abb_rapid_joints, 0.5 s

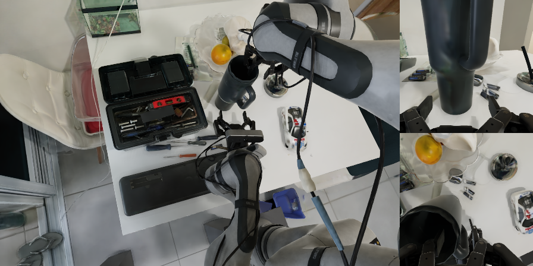R joints 5 -3 -15 -127 -1 122 20, 500 -401 254, -3 0 -100, -51 -86 2, 50. L joints 61 -99 -107 -94 16 174 -119, 461 -357 61, 94 -27 -22, -27 -96 0, 89. Camera 201 -16 872, 24 -23 -94, -30 -94 15
T_ROB_R: MoveAbsJ [4.7,-3.1,-15.3,-127.1,-1.2,122.4,20.1], vmax, fine, tool0;
T_ROB_R: g_MoveTo 49.8;
T_ROB_L: MoveAbsJ [61.3,-99.3,-106.9,-94.2,15.7,173.8,-118.6], vmax, fine, tool0;
T_ROB_L: g_MoveTo 89.2;

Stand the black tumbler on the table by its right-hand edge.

T_ROB_R: MoveAbsJ [4.7,-2.6,-15.4,-129.7,-0.8,126.5,19.4], vmax, fine, tool0;
T_ROB_R: g_MoveTo 50.1;
T_ROB_L: MoveAbsJ [58.1,-98.3,-106.2,-99.2,23.3,178.3,-125.2], vmax, fine, tool0;
